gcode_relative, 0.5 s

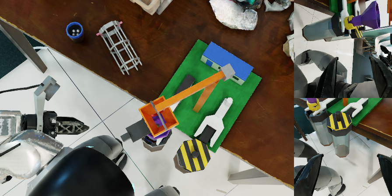R 125 -236 104, 64 66 -40, 70 -71 -5, 77. L 87 148 120, 64 -66 -40, 0 -52 86, 43. Camera 82 -61 987, 18 16 -97, 66 -75 0

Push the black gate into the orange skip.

T1 G91 G1 X46.1 Y102.2 Z79.1 A9.6 B-10.0 C18.9 S76.6
T2 G91 G1 X16.2 Y-73.4 Z32.6 A-23.6 B-0.2 C-1.6 S41.8
